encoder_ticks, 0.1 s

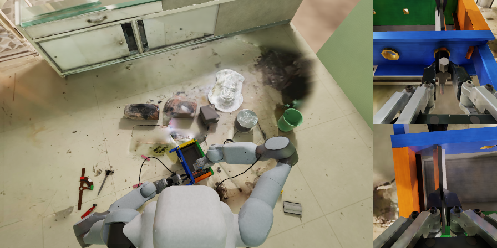R joints 18 55 -100 98 28 -21 -31, 319 -98 146, -10 21 -97, 91 42 -1, 5. L joints 68 -49 22 -91 -14 -4 15, 281 -14 116, 36 -78 -51, -91 -42 0, 19. Camera 46 15 1509, 41 -2 -91, 0 -100 2
2248,2676,906,3160,2366,1807,1700,5,2818,1492,2296,1010,1894,2004,2219,19

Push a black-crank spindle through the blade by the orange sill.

2248,2676,905,3160,2366,1807,1700,3,2817,1492,2296,1010,1894,2005,2219,5
